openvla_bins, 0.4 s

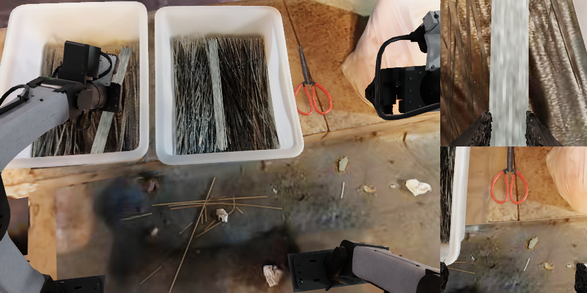R 298 -93 522, -11 -13 99, 99 -8 10, 94. L -274 -129 781, 1 -17 99, 99 15 1, 27. Camera 743, 6 -34 -94

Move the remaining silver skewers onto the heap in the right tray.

128 128 128 128 128 128 255 131 112 82 125 128 128 0
